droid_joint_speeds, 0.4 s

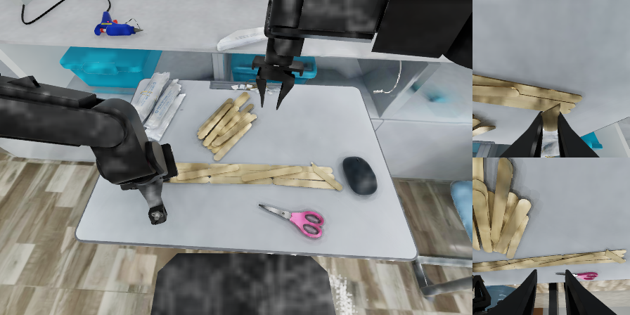R joints -83 13 98 -73 -119 -69 77, 572 -54 104, -36 8 -93, -20 -98 0, 31. L joints 78 -40 -112 120 12 -66 -55, 430 202 34, 35 12 -93, -31 95 0, 15. Torso joints 160. Base. Camera 217 26 461, 50 0 -86, 0 -100 0

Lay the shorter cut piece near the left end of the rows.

[0.00, 0.00, 0.00, 0.00, 0.00, 0.00, 0.00, 0.68, -0.06, -0.01, 0.00, -0.04, -0.12, 0.01, 0.04, 0.90, 0.000, 0.000, 0.000, 0.000]
